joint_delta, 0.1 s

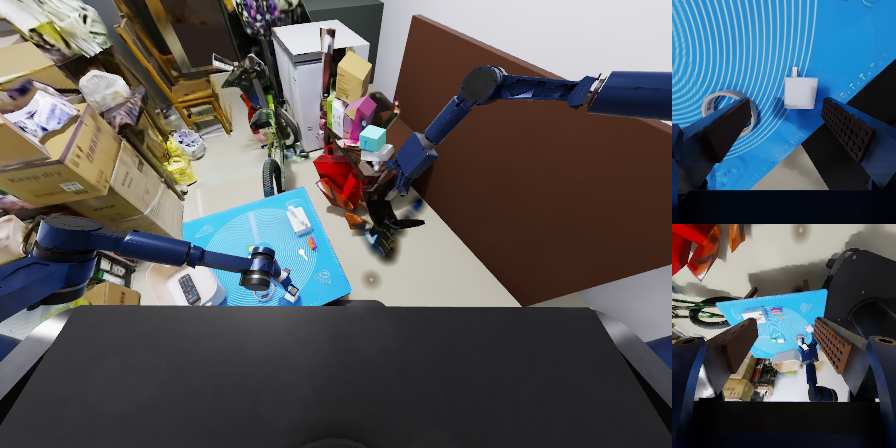R joints -3 44 -79 120 60 113, 480 -155 441, -1 39 -92, -96 -25 -10, 58. L joints 47 76 -83 -46 58 -61, 270 202 77, -1 1 -100, -48 -88 -1, 70. Torso joints 12. Base. Camera 22 1 947, 54 0 -84, 0 -100 1

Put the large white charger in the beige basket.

R500500500500500500501 L504533519512503501501 B500500500
